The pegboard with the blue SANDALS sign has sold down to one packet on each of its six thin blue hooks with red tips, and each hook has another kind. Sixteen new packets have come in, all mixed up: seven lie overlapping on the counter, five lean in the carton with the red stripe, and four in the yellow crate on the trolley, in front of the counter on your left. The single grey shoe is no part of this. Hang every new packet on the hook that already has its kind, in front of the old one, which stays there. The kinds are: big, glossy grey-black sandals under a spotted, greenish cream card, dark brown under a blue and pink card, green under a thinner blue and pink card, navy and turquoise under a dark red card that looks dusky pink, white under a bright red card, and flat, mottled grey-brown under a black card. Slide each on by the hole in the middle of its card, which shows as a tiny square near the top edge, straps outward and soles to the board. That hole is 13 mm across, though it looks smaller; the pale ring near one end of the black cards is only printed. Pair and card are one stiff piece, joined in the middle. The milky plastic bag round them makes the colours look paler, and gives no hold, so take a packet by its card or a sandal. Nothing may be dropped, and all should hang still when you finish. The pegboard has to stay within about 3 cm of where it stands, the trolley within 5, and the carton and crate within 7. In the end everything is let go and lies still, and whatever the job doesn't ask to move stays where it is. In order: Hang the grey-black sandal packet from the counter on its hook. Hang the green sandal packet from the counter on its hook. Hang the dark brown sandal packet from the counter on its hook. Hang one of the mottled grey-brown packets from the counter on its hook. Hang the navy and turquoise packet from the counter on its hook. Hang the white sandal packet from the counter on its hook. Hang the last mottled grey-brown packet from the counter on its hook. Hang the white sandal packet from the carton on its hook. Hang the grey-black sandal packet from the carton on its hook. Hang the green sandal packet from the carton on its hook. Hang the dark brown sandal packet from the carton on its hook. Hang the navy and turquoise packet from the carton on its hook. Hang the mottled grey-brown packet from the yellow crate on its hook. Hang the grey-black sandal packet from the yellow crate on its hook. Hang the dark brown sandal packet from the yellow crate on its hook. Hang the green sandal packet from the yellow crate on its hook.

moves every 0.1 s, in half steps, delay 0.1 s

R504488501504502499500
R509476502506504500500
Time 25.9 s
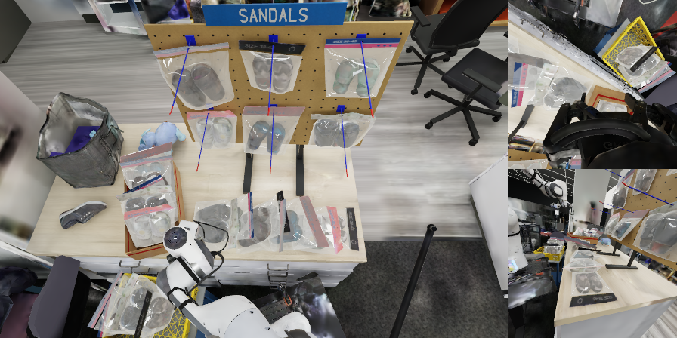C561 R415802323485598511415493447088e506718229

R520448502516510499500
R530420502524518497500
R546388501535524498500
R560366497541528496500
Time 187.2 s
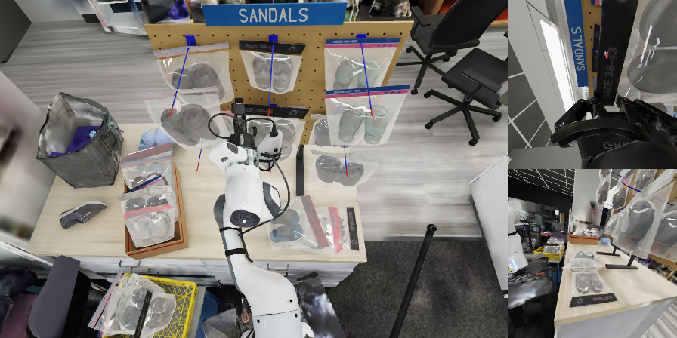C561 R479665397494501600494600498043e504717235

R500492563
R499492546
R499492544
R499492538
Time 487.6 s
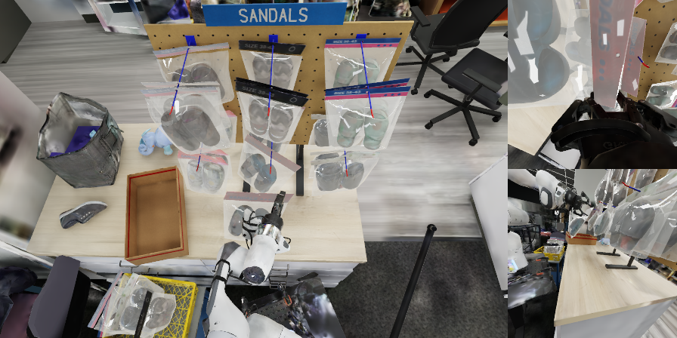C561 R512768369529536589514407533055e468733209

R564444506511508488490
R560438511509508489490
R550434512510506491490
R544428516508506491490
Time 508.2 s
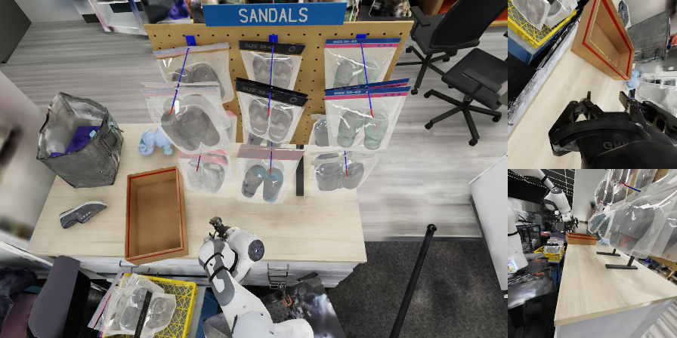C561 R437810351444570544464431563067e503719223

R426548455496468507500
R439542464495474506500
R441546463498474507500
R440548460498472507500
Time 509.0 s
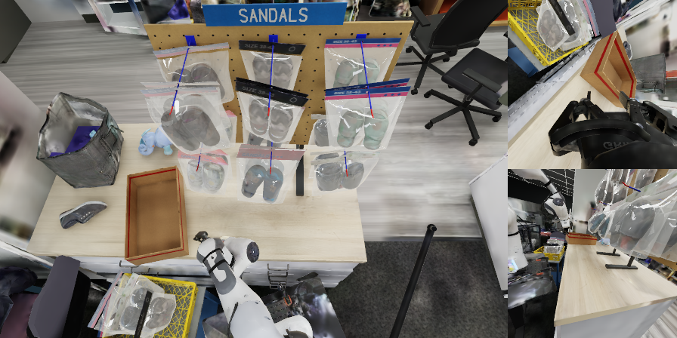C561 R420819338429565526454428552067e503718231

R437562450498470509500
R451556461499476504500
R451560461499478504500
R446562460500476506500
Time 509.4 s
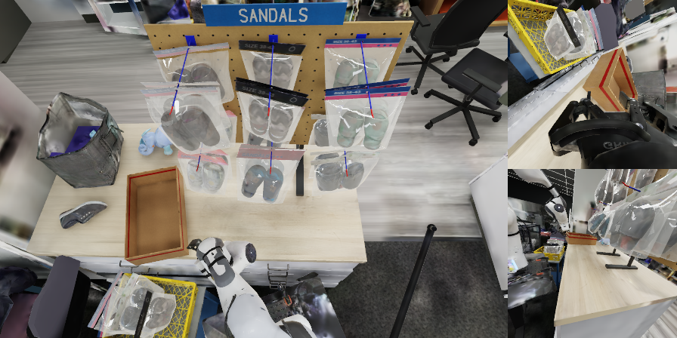C561 R412825330423562516450426545067e501717236

R439568451500474506500
R451562461499480504500
R451568461501480504500
R446572458501480504500
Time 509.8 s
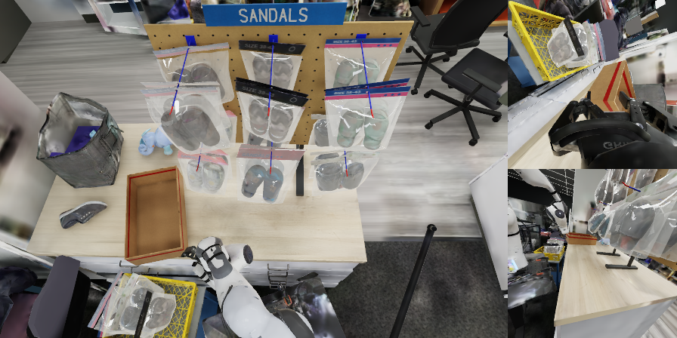C561 R405831324419558507449423539067e498716243

R439580451504478505500
R449572461501484502500
R447576462502484501500
R442580461505486503500
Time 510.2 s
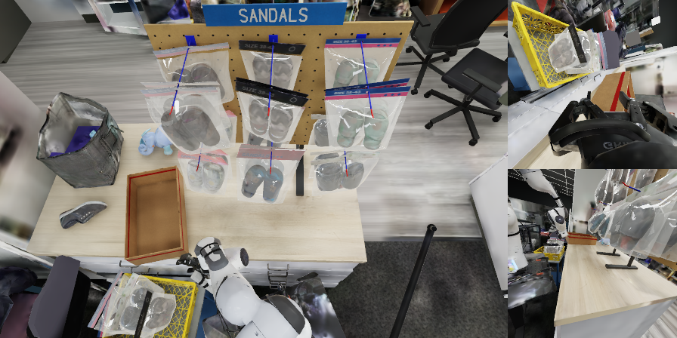C561 R398838318416554501449420532067e493717251

R436584454506486505500
R446578460504488501500
R446582460504490501500
R442584461506490500500
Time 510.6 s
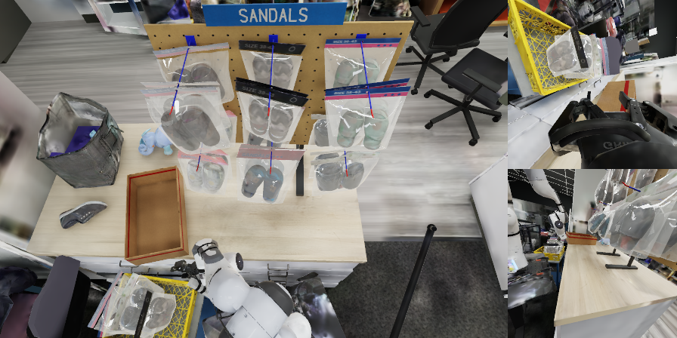C561 R390845312414550498451417525067e487718260

R437588456509490502500
R449580461506492498500
R446584460508494498500
R444586460510494497500
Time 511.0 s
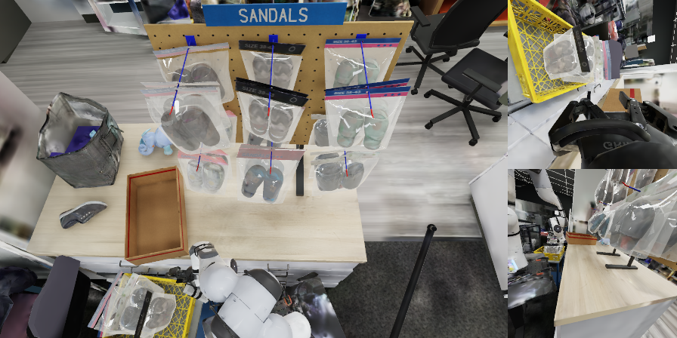C561 R382852308412548497453414519067e481722268

R436592454512494498500
R448582459508494498500
R448588457509496495500
R448592457511496495500
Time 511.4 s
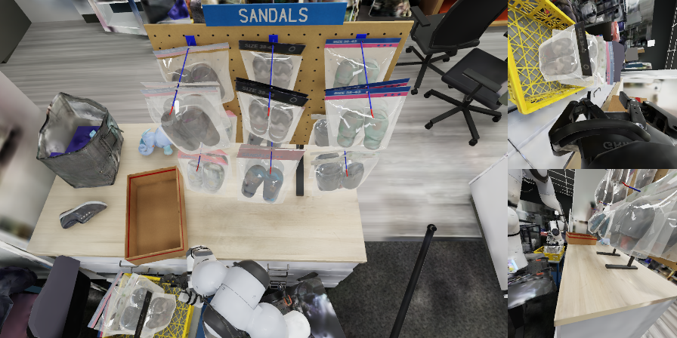C561 R374859304411546498454412513067e474726275

R444594452513496496500
R453586454511496495500
R460584456509496495500
R466578462508498493500
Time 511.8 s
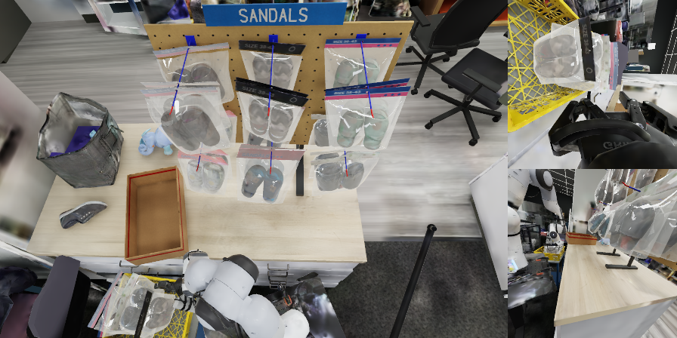C561 R366867300410544500456410506067e466732280

R471572467508498493500
R478568469506498492500
R484564469504498493500
R490558474504498493500
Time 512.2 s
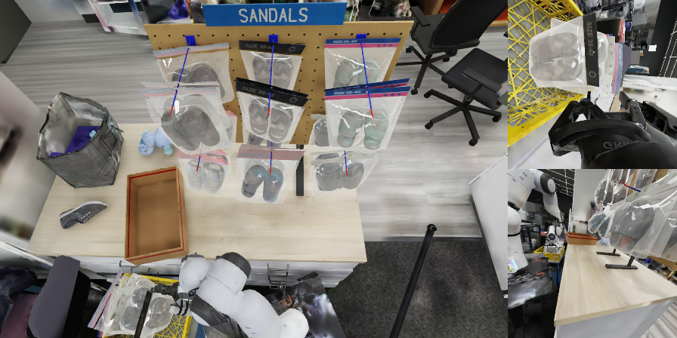C561 R360872297410543502457410502067e461736282

R494554475504498493500
R497552476504498493500
R499552475502500491500
R498552473502500491500
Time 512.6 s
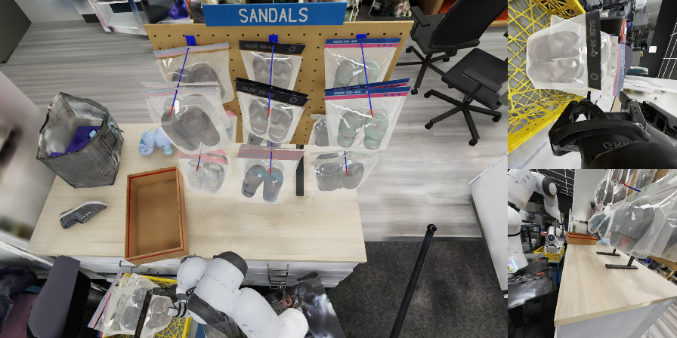C561 R358875296410543504457410499067e458739283

R501550475502498491500
R503546476502498491500
R506542479500498492500
R509540481500498492500
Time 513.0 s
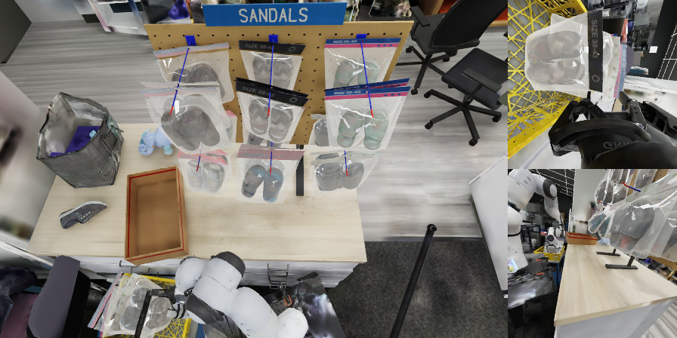C561 R356876295410543504457410498067e457740284

R511538480500498492500
R513538480500498492500
R511534480500498492500
R508524485498500494500
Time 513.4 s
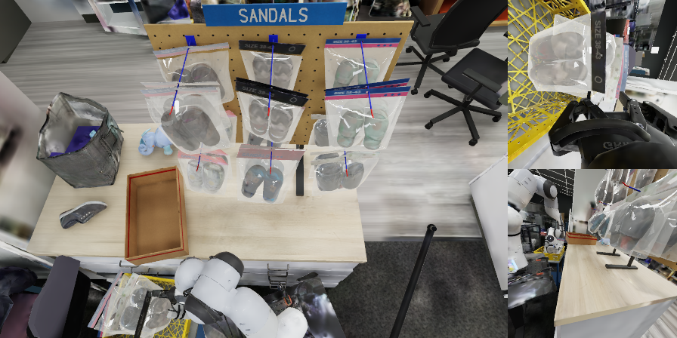C561 R357879294410544504456410498067e455741284

R505512494
hold
R500498506
R501496504
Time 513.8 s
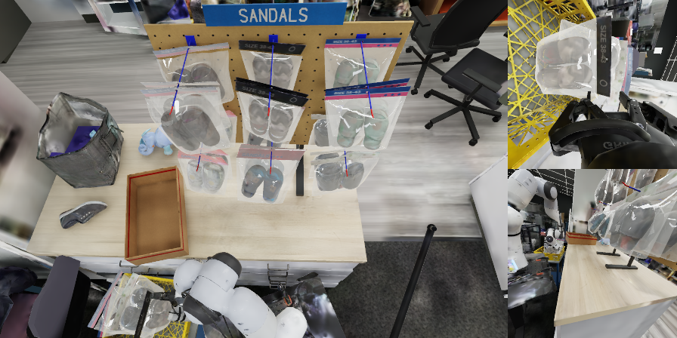C561 R357881292411546503454411499067e454743284

hold
hold
hold
hold
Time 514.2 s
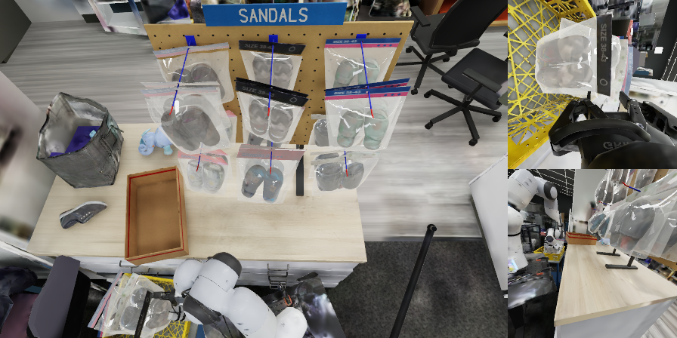C561 R358881293411546504454411498067e454743284

R500496500
R500496500
R500496500
R492500500501500502495
R484502501501500504495
R467510502504500505500
R452520502505498509500
R444530500505498509500
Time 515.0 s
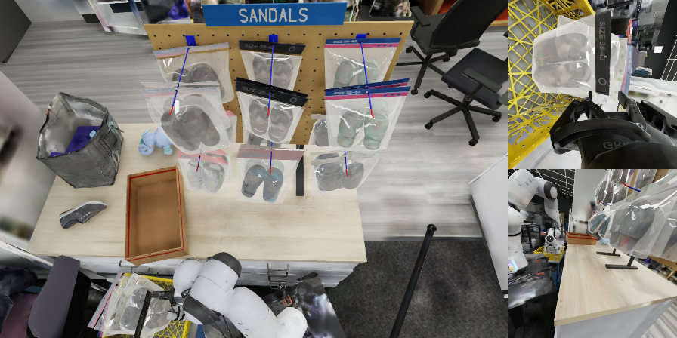C561 R356881294411545504455411498062e453743284

R444538500502498508500
R448540501502500506500
R461534503
R468530503
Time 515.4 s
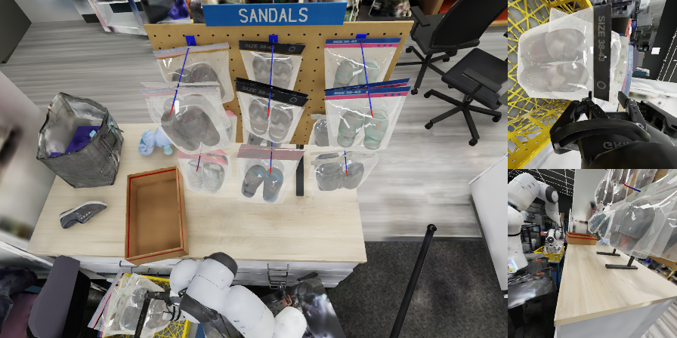C561 R349883293410543504457410497062e450747285

R474526504
R476524503
R476524503
R480522502e488528516
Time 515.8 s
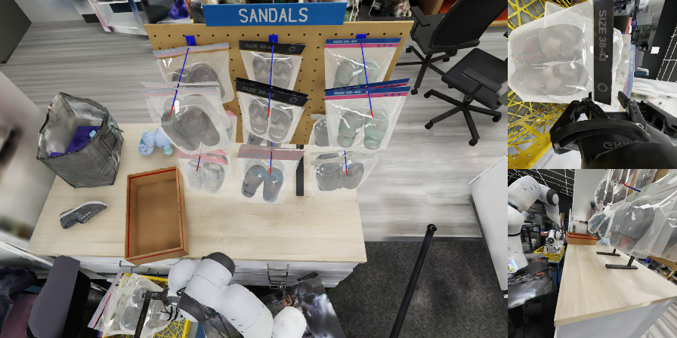C561 R345885294409542504458409497062e448750286

R482524501e488528516
R482524501
R485522500502500501460
R490520501500500500460
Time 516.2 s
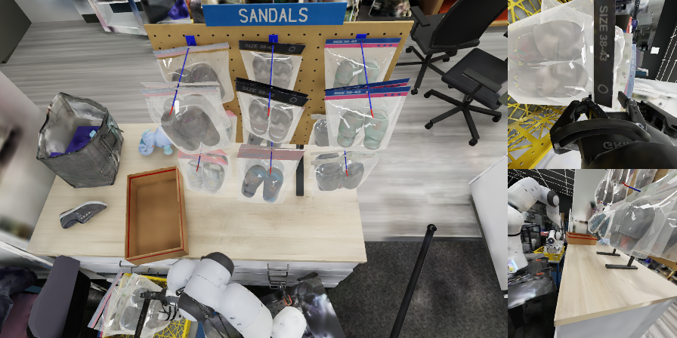C561 R343886294409542504458409497061e447752286

R494518500500500500460
R494514500501500502460
R494510500501500502460
R494508500501500502460
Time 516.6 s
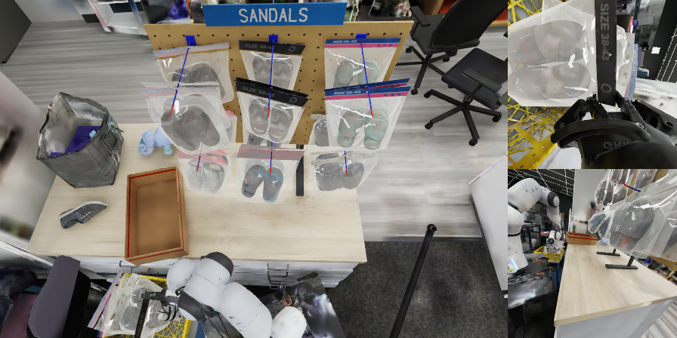C561 R343887294409542504458409497045e446753287

R494508500501500502460
R494508502
R496508501
R498506501
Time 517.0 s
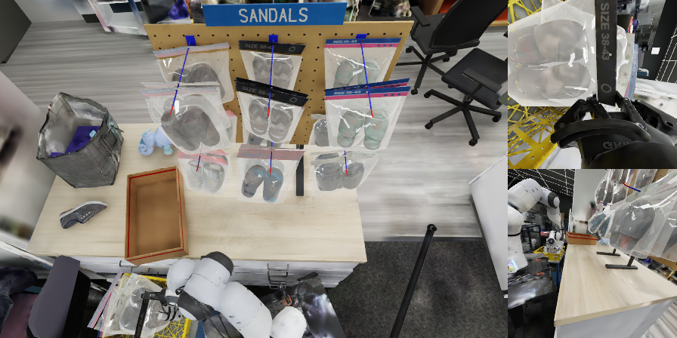C561 R342887294409542504458409496045e446753287

R499506498
R499504498
R501504498
R501504498
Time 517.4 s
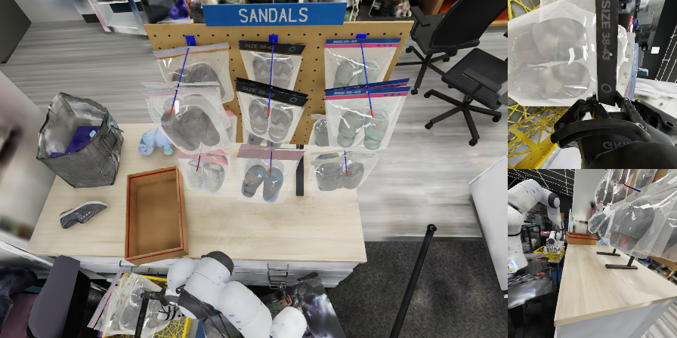C561 R342887294409541505458409496045e446754288

R503504497
R503504497
R503504497
R503504497
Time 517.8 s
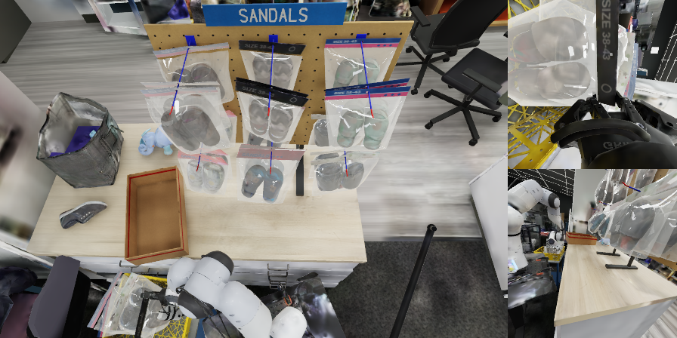C561 R342887294409541505459409496045e446753288

R503504497
R503504497
R503504497
R503504497
R503504497
R503504497
R505496496
R505490496
R509466495
R511442495
R515402495
R520364496
R528330502
R529352506
R540346507
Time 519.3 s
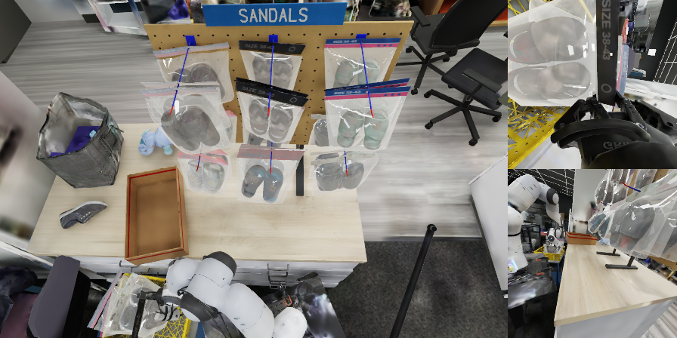C561 R341876293409541504459409495045e451747285

R557350514
R569344521495504497490
R564374518496504499490
R580372530496504499490
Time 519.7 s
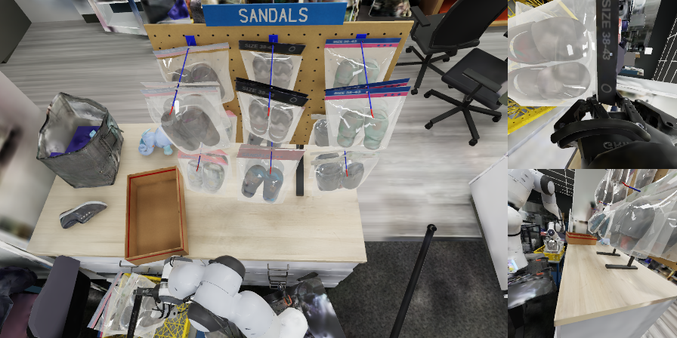C561 R345857296409541505459409495045e461734277

R594372536494506500490
R611364548493506498490
R593386537496506499490
R599380539496508499490
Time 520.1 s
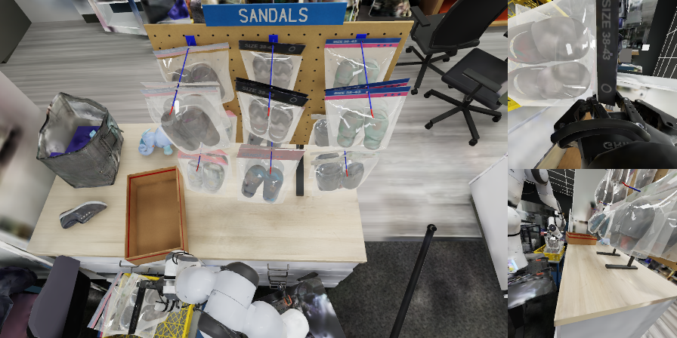C561 R353846302409541506459409498045e470726271

R603376536494508500490
R615368543493510498490
R594390536496510499490
R599382539496512499490
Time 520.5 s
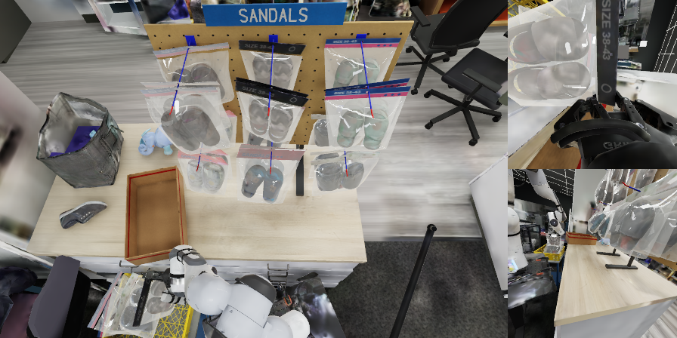C561 R364833309409541508459409500045e481720260

R606378539494514500490
R617368548492516500490
R597390538494516502490
R601386537494516502490
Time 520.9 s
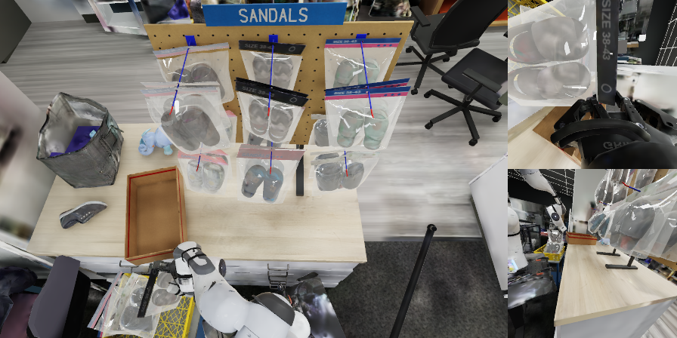C561 R375820316410542511458409504045e492717248

R604384534494518500490
R615372543494522500490
R593392533494520502490
R597386531495522504490
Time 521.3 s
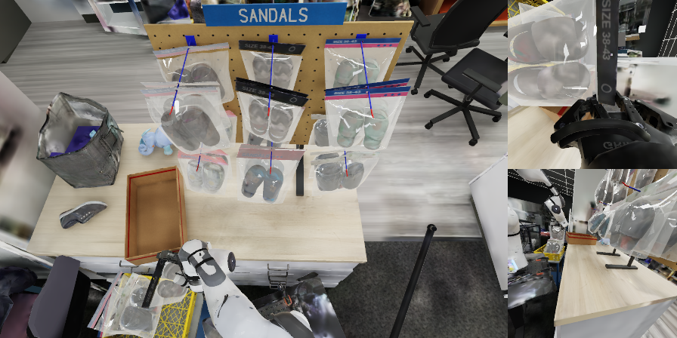C561 R386807323411543516458410508045e501717237

R603386532495522504490
R617376542493528504490
R595398530495522504490
R598394529495526506490
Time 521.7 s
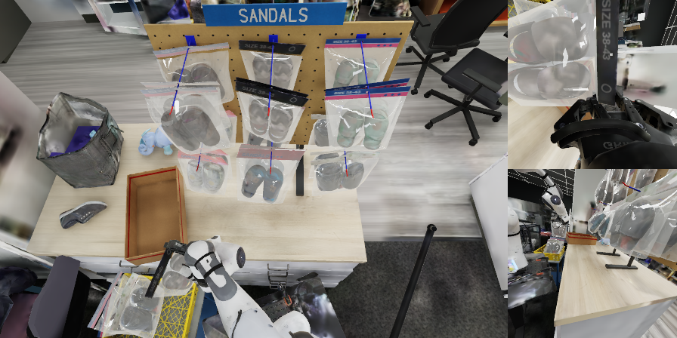C561 R397794330413543524459410513045e510719227

R604392527495528506490
R618382538495532506490
R630370543496536507490
R602398526498528507490
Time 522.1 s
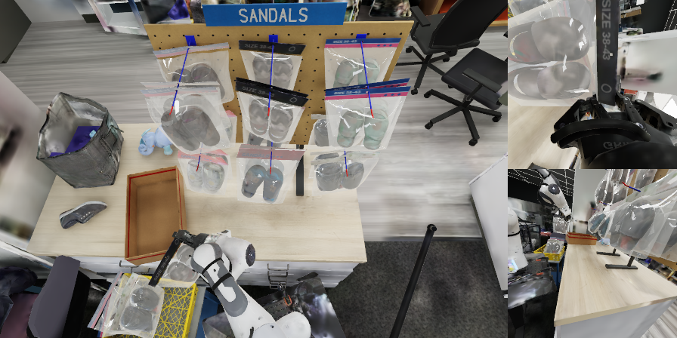C561 R409781336416543533461410518045e515722218

R603400523498530507490
R605400523498532507490
R620390533498538509490
R630376536499542511490
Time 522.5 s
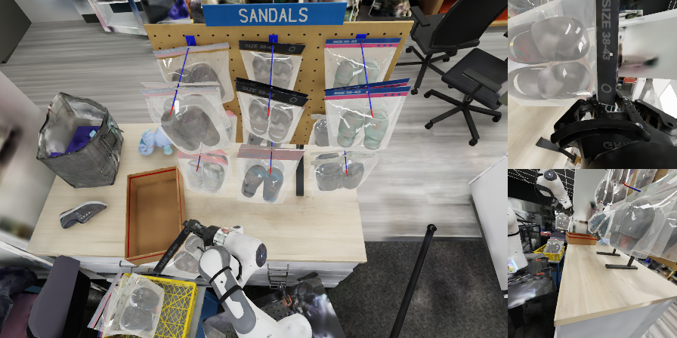C561 R422768342421542544464409523045e517727208

R601400522501532510490
R598398521501530510490e494540439
R602396520502532512490
R617382528502538512490
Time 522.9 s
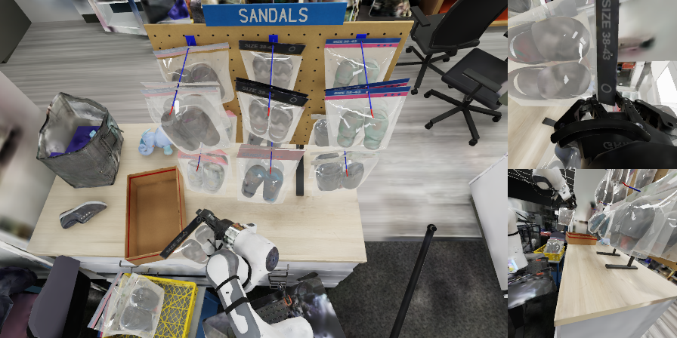C561 R436756348428540556470408527045e515731200

R628370530502542514490
R599398518502532512490
R598400514503532511490
R603398515503532511490
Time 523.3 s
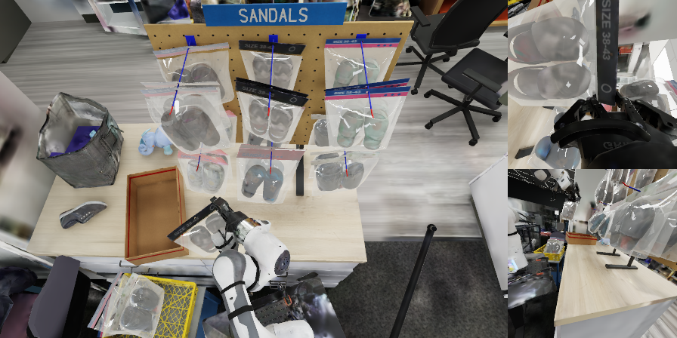C561 R451742354437536568478407529045e510734196

R619384521503538511490
R632372521506542513490
R635368520507542515490
R634368516507542515490
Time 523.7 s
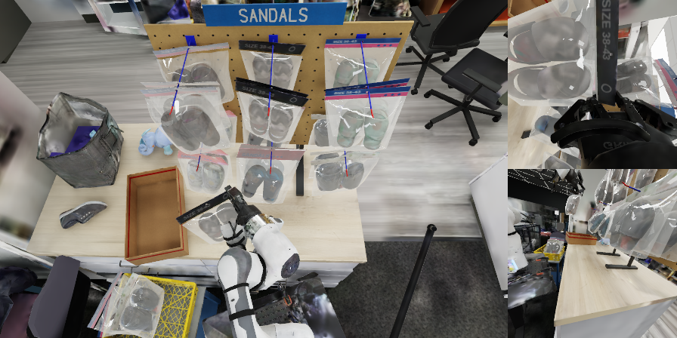C561 R466729359448532579486405529045e503735194

R634370514507542515490
R634370514507542515490
R634370516507542515490
R637372517508540514490
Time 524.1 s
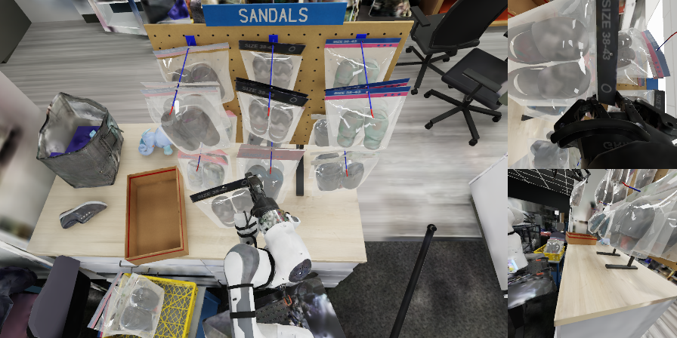C561 R484713362463527589495404527045e496734195

R637370517509540516490
R637370517509540516490
R601400509508530512490
R601398509508530512490
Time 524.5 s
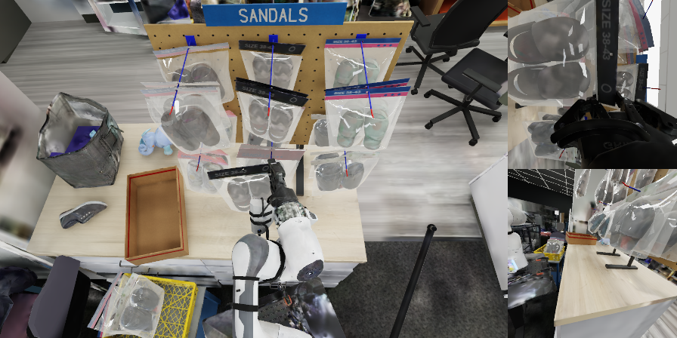C561 R502699366478523595504403524045e490731201

R593396512508530512490
R598386512510530514490
R580388516510526512490e498474549
R561396517507520510490
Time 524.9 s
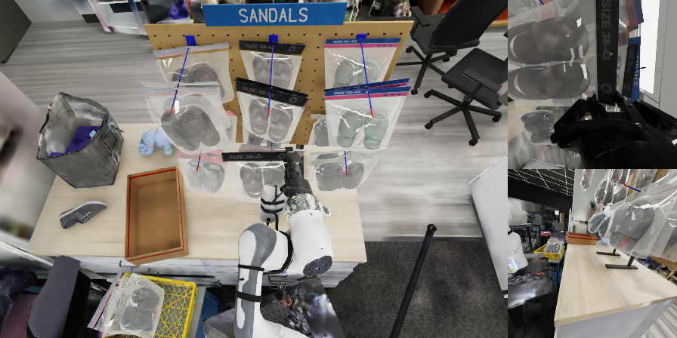C561 R514688369488520597509403521045e487727207

R538416514507514508490
R525430507507510508490
R518446497504508507490
R515456487504508507490
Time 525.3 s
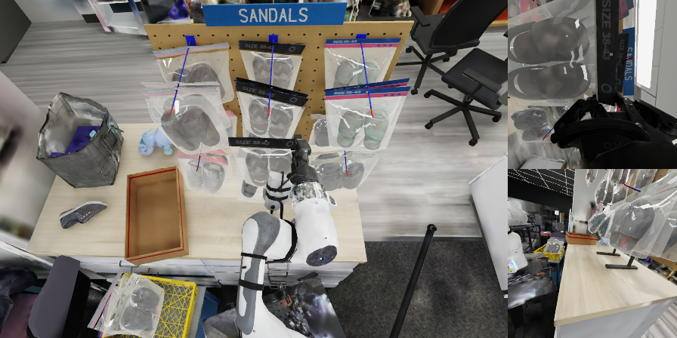C561 R519681373492519598511403519045e488724213

R513462481504508507490
R510466478504508507490
R510468478504508505490
R510470478504508505490
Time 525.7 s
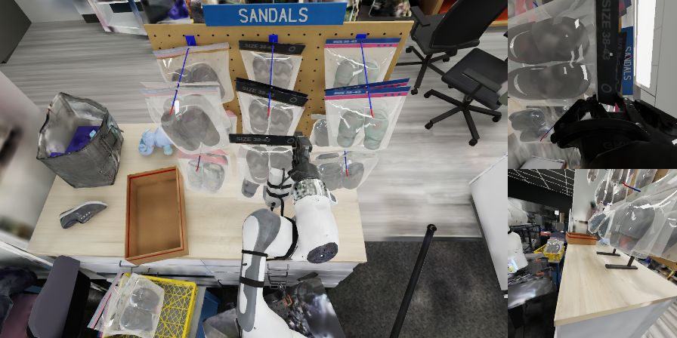C561 R520679374492518598512403519045e489723215

R506474479504506505490
R503484482502504506490
R501494489
R500500494
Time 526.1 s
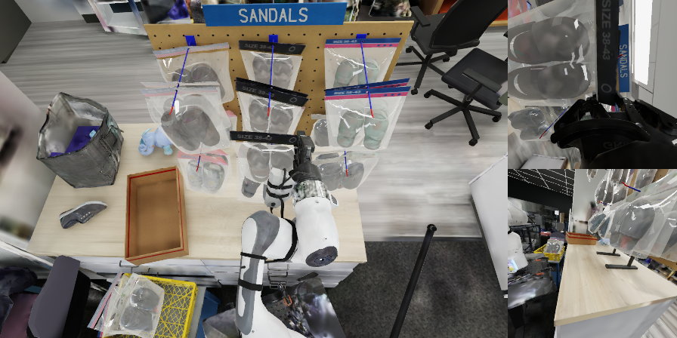C561 R521675372494517598514402517045e488724214

R500506500
R501508502
R499508502
R499508502
R499506502
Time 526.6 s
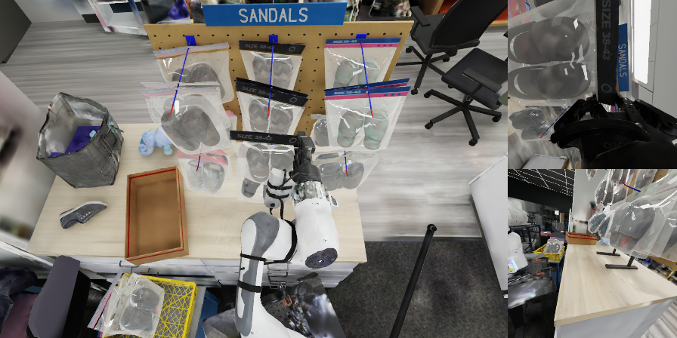C561 R521675371495516598515403517045e488724214

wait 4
R499494502
R500490506
R500478515
R501466523
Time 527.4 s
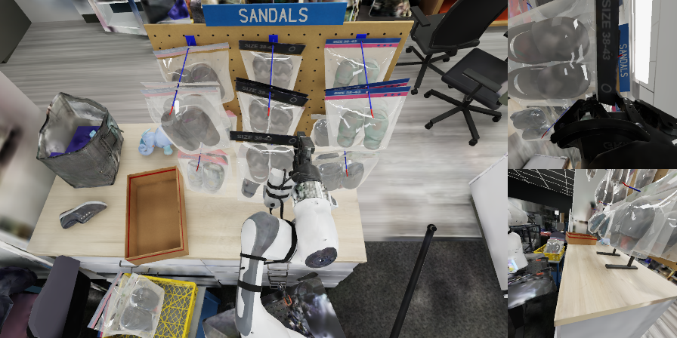C561 R520676372495517598515403518045e488724214

R500456534
R502450541
R502456541
R505464536
